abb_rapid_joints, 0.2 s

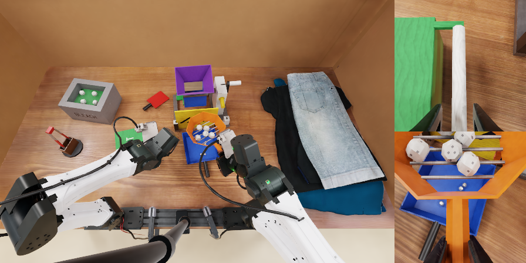R joints 27 40 35 -43 -2 -2, 202 -137 165, 60 34 -72, 50 -87 0, 16. L joints -48 77 45 -37 -33 -54, 258 115 108, 61 17 -78, 25 -97 -1, 26. Camera -48 -50 805, 46 0 -89, 0 -100 0
T_ROB_R: MoveAbsJ [27.3,39.7,35.3,-42.7,-2.5,-2.1], vmax, fine, tool0;
T_ROB_R: g_MoveTo 15.7;
T_ROB_L: MoveAbsJ [-48.0,77.3,44.7,-37.0,-33.3,-53.6], vmax, fine, tool0;
T_ROB_L: g_MoveTo 26.3;

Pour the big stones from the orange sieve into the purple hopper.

T_ROB_R: MoveAbsJ [25.7,41.6,48.7,-52.4,-5.1,-4.4], vmax, fine, tool0;
T_ROB_R: g_MoveTo 0.0;
T_ROB_L: g_MoveTo 26.9;
